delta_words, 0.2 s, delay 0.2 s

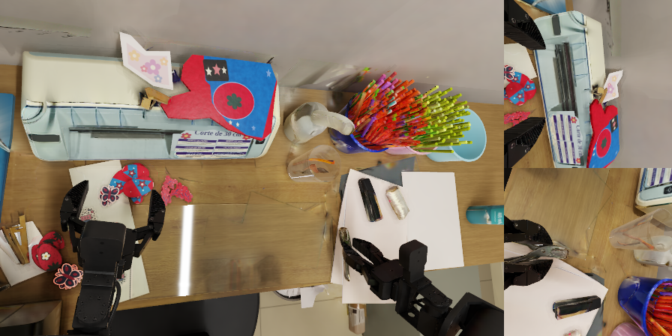R 531 774 -78, -15 87 48, 95 0 30, 24. L -18 674 56, 11 56 82, 99 -2 -12, 105. Camera 842, 32 94 13, 95 -32 0

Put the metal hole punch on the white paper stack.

R right 51 down 14 cw 4 close 24
